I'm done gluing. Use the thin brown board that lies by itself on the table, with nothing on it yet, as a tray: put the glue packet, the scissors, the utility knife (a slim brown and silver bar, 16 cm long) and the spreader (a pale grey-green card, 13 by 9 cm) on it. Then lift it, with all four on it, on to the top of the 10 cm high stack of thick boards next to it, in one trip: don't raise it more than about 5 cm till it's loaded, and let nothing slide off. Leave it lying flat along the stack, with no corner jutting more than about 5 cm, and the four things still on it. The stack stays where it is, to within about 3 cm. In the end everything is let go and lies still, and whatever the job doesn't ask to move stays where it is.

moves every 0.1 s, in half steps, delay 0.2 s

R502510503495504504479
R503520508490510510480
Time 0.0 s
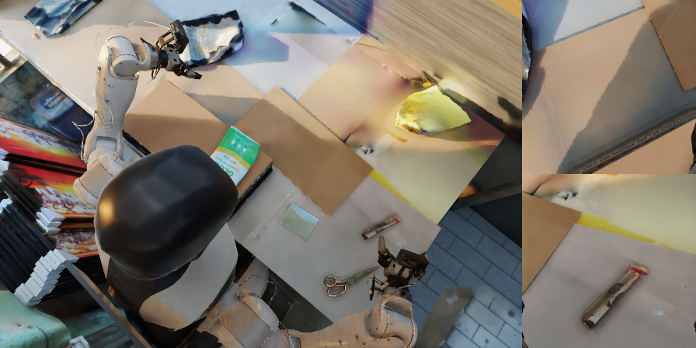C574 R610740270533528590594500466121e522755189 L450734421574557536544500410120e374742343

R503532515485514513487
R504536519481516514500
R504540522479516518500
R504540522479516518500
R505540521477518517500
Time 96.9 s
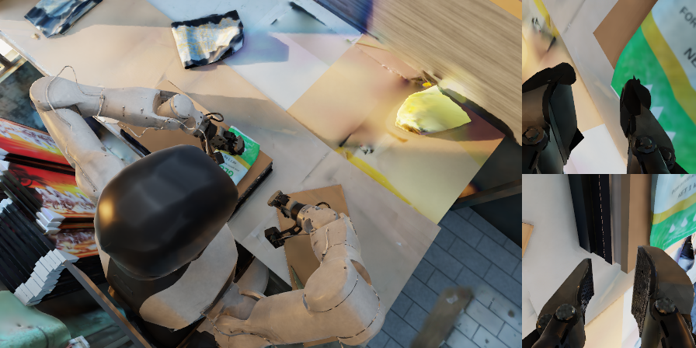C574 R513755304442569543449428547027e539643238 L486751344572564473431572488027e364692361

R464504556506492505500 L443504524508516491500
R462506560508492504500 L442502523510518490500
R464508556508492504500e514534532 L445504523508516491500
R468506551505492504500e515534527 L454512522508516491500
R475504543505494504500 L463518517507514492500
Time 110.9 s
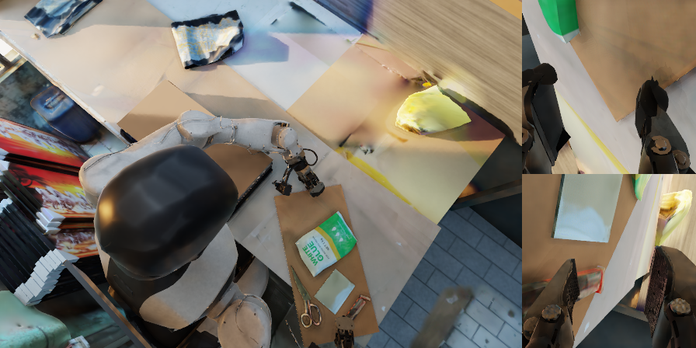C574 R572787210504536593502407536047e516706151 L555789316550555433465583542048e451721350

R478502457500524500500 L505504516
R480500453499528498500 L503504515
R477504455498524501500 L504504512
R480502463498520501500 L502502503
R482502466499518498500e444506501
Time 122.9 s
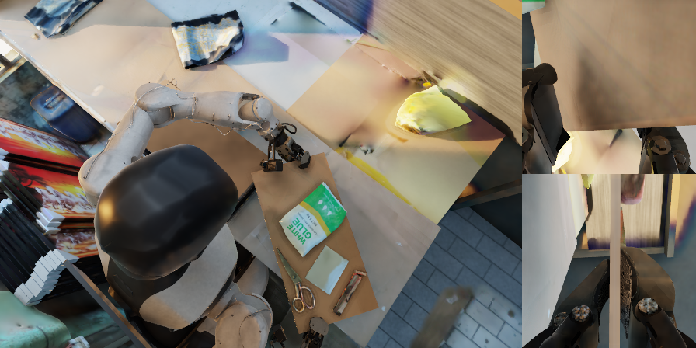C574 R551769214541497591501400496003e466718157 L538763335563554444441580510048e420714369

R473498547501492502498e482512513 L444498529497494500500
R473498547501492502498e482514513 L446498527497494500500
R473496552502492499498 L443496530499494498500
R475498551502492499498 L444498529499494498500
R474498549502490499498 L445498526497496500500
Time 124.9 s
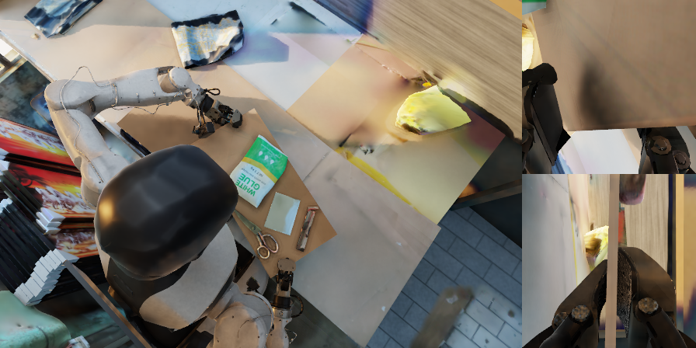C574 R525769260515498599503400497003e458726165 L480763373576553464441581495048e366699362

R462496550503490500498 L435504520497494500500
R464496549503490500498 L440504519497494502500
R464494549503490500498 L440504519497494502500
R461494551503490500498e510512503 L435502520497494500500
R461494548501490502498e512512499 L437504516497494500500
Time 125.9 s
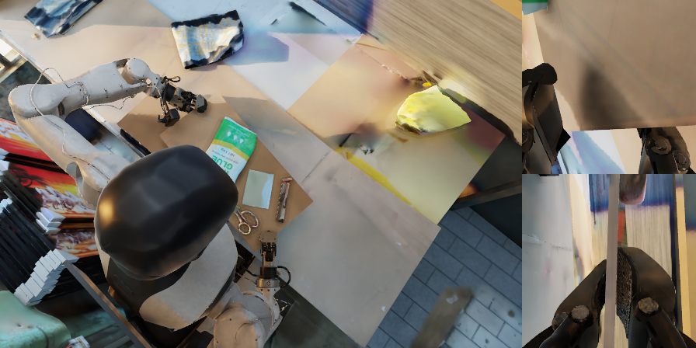C574 R509770282500498600503400498003e461733168 L449763388581553475442581486048e353687351

R458494548503490500498 L438506513498494501500
R458494548503490500498 L438506513498494501500
R455496550503490500498 L435504516497494500500
R457496546501490502498e567526486 L441504514496494501500e500480497
R456496545501488502498 L441506514496494501500e502482499
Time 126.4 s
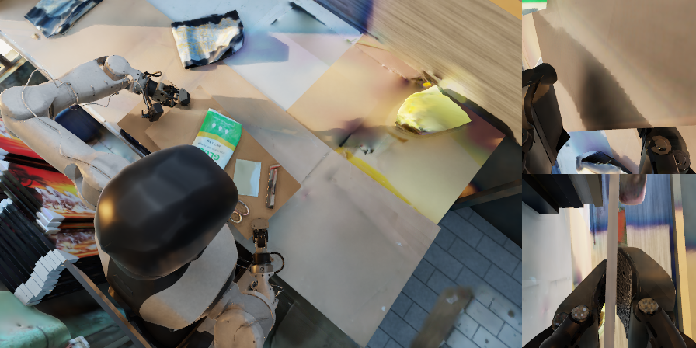C574 R501769294494498600503400498003e466739169 L433762395582553481444581483048e350684348

R455498543503488500498 L444506511498496501500
R457498536503488500498e586526499 L450506510498496501500
R468498524500490500498e560516501 L470504503
R470502520500492500498 L476508501
R471506519500494500498 L478508501497500500500
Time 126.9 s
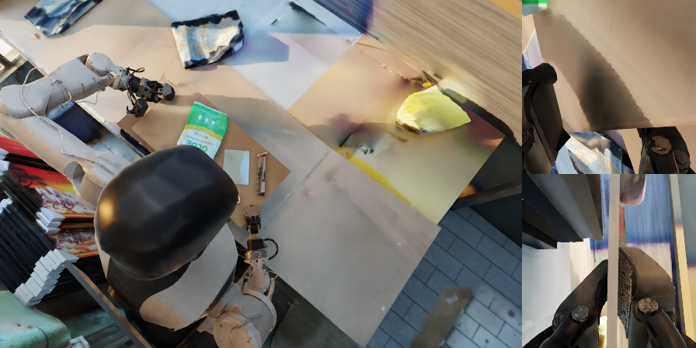C574 R494769304488497599504400498003e484745168 L420763400583553486445581479048e350681347

R473508517e532514509 L481512501
R478506514 L486510498497500500500
R481504511501494502498 L489510495
R484506509 L492512493
R483510507e530508507 L494514495
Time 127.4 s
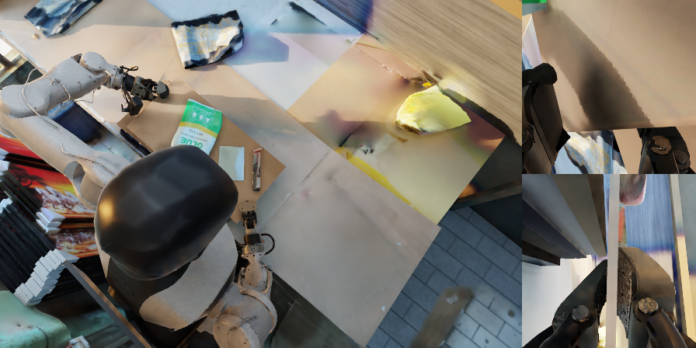C574 R491771308486497599503400498003e491748169 L414764403583554487445580478048e350681347

R482510506e538506507 L495514496
R482510506 L495514494
R485506503 L500510493
R488500501e507502502 L501506492
R488500501 L503504490
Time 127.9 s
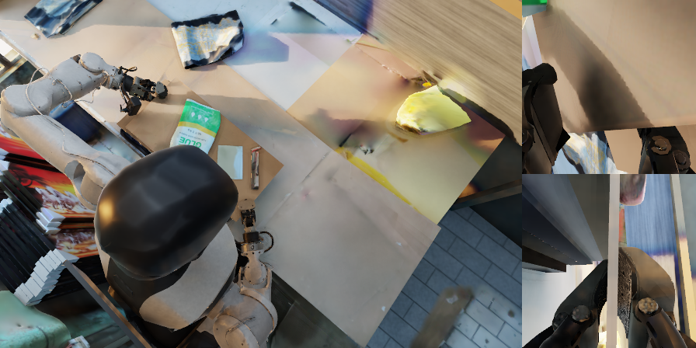C574 R490773309485497599504400498003e496750171 L412766404583554487445580478048e351683348

R488502501 L503504490
R489502498 L503504490
R489502498 L503504488
R489502498 L503504488
R489502498 L503504490
R489502498 L503504490
R489502498 L502504489
R489502498 L502504489
R489502498 L503504488
R489502498 L503504490
R487502502 L500506493497500500500
R488502507 L495508496
R485502506499496498498e526504508 L492510499
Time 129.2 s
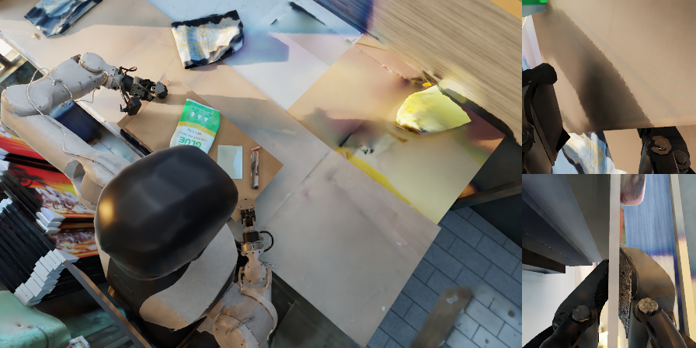C574 R489773310485497599504400497003e498750172 L412766404584554488445580477048e351683348

R485504506e535502507 L490512497
R487506502 L492512496
R487508499 L493510498
R489508498 L492508499
R490508497497498500498e535496504 L487506502
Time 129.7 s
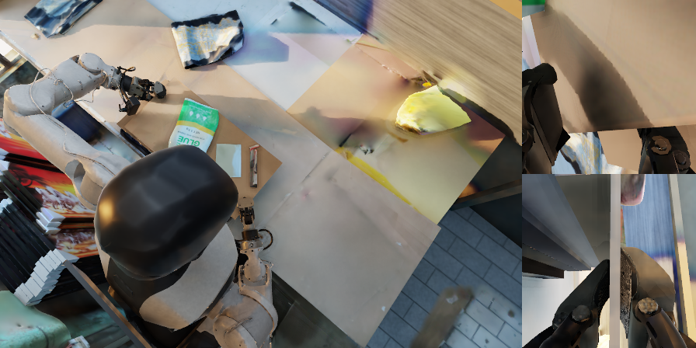C574 R488773311484497599503400497003e502751173 L410768405584553488445580477048e352684349

R492508499e544496505 L482504506
R494508499496498495498 L478504507
R496508498 L477502509
R499508498 L475502513
R502506499495500496498e544494505 L475504513
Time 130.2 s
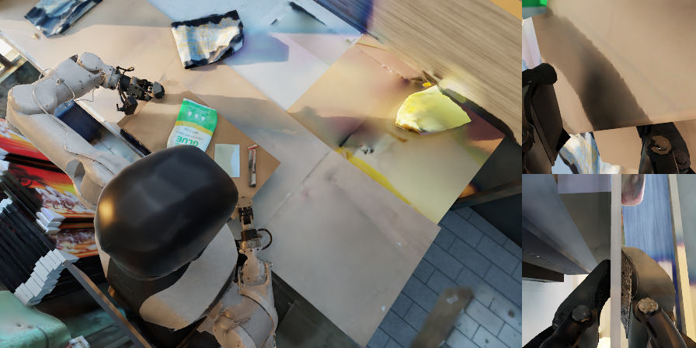C574 R487773311483497599502400497003e506750173 L408768405584552485446581477048e352686350

R502506499495500496498e549492506 L475504511
R502506499 L477504509
R503506498498502497498 L475504513
R503506498 L475504513
R502506499496500498498e540492508 L479502508
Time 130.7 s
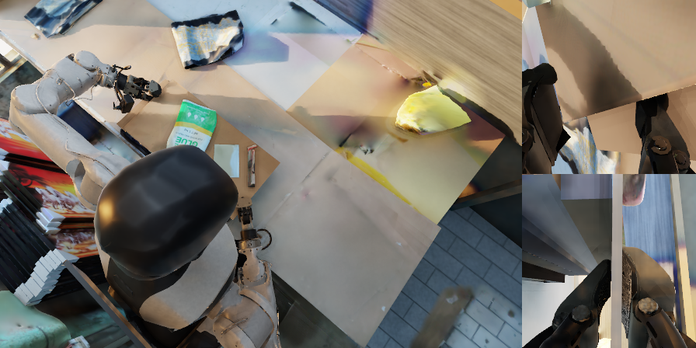C574 R487773311483499598501400499003e511750174 L405768407584552485446581477048e353687351

R502506499e547492510 L480502507
R502506499 L477506509
R502506499 L476504508
R502506499 L478502507
R503506498e534494510 L478500507
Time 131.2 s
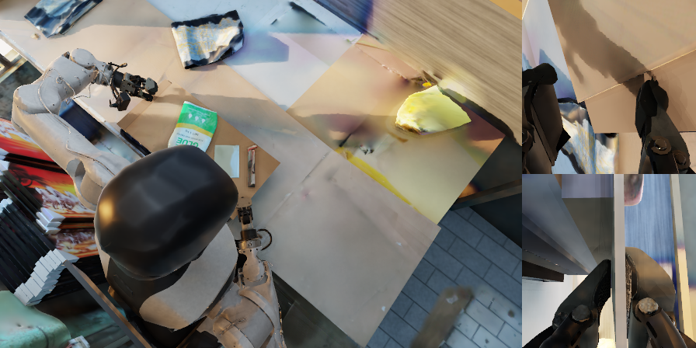C574 R487773311483499598500400499003e515749175 L402767409584552486446581477048e353688352

R503506498e538492512 L478498507
R502506499 L479498508
R503506498 L483500507
R503506498 L489502505
R503506498e521494505 L491502504
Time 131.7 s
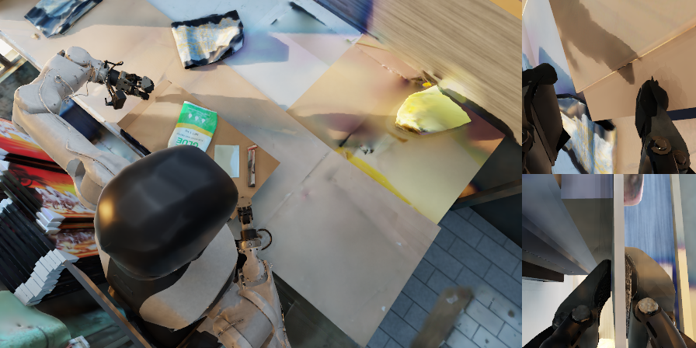C574 R487773311483499598500400499003e518749176 L399766409584552486446581477048e354689352

R503506498e518496504 L491502504
R503506498 L492502503
R503506498 L492502503
R503506498 L494502502
R503506498 L494502502
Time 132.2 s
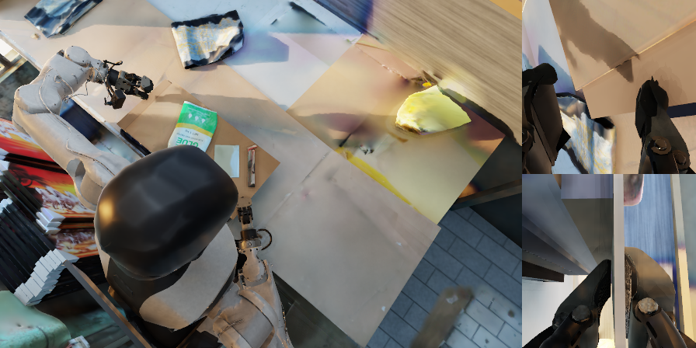C574 R487773311482499598500400499003e520748177 L399766410584552486446581477048e354689352

R503506498 L496502501
R503506498
R503506498
R503506498
R503506498
R503506498
R503504498497502500520 L497496500
R503502498497502500520 L495490504
R513500491497502500515 L494482505
R519492486 L496474508
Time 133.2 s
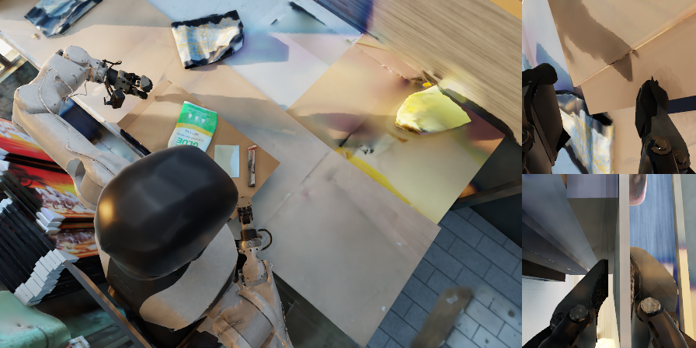C574 R487773311483500598499400500006e520748177 L398766410584553487445580477048e353688352

R534492475e539466489 L495468511
R544492468e544458485 L495464514
R546490464 L495462514
R542486466 L495464514
R529488479 L498474511
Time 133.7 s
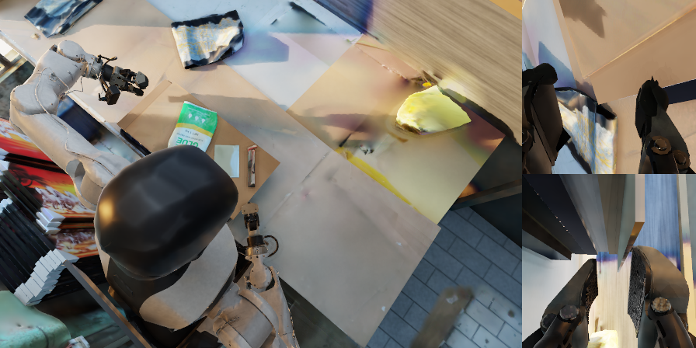C574 R494774305483502599499400502021e527741174 L395761411583554486445580476048e353687351

R524486482 L499480508
R523484483 L500482507
R521486485 L500482507
R516486488 L500484507
R514488492 L502486506
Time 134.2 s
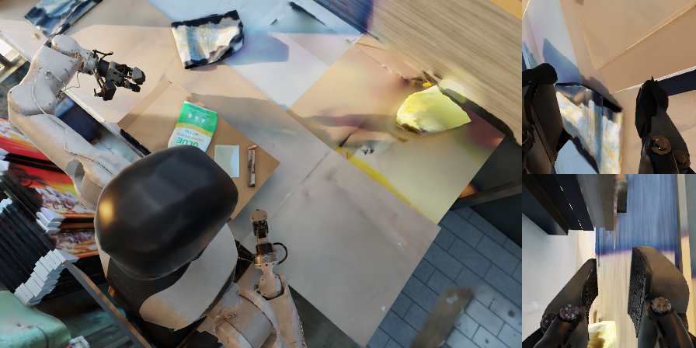C574 R501773299483502599499400502021e533733171 L394756412583554486445580476048e352686350

R514490495 L502488506
R512488493 L502486506
R512488493 L501486504
R512488493 L501486504
R512490496 L501488504
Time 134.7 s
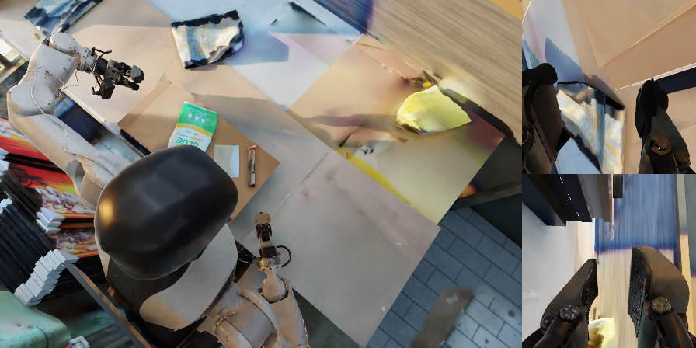C574 R503772296483502598499400502021e535729170 L394755413583554486445580476048e352686350

R507490500 L504490505
R504492502 L504492505
R504492502 L505494504
R504492502 L505494504
R504492502 L504494502
R501494502 L502496503
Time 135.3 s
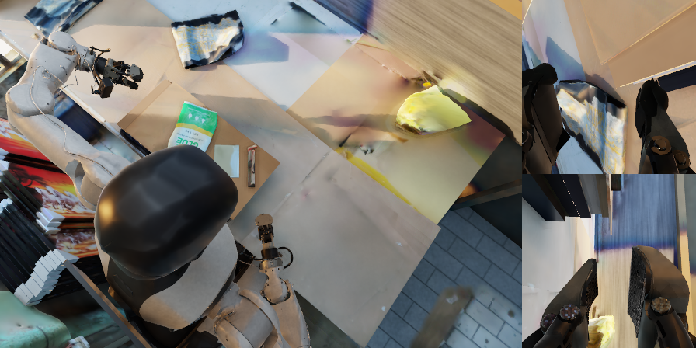C574 R505771295483502598499400502021e536727170 L393754413583554486445580476048e352686350

hold
hold
hold
hold
hold
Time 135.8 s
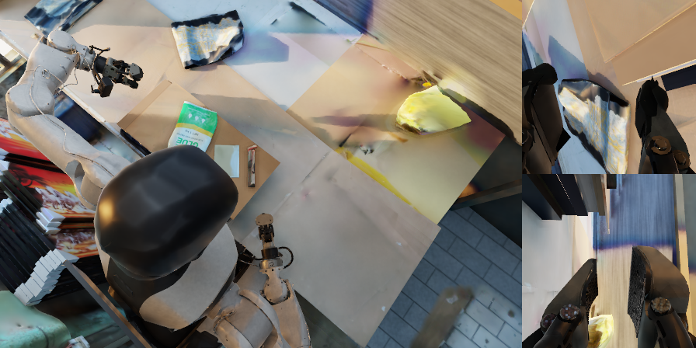C574 R505770296483502599499400501021e536727170 L393753414584553487445580477048e352686350

hold
hold
hold
hold
hold
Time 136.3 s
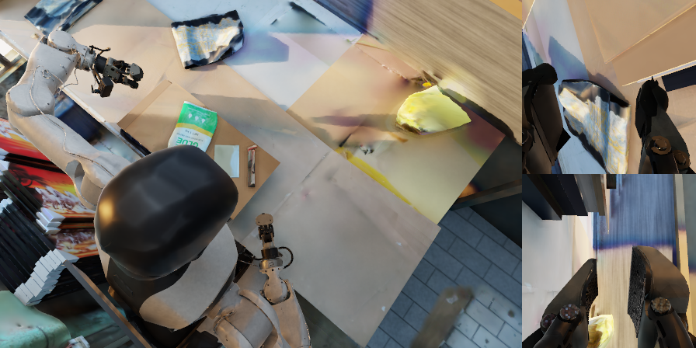C574 R505770296483502599499400501021e536727170 L394753414584553486445580477048e352686350

hold
hold
hold
hold
hold
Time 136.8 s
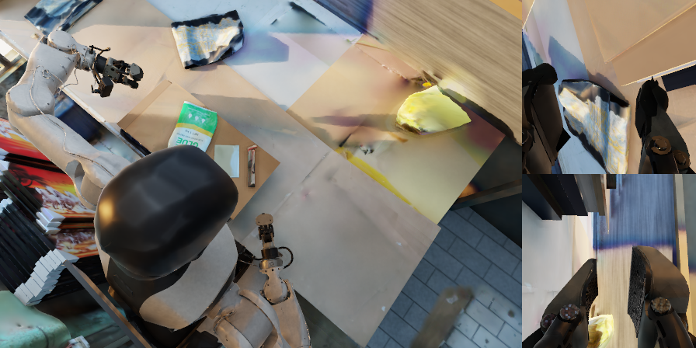C574 R505770296483502599499400501021e536727170 L394753414584553486445580477048e352686350

done
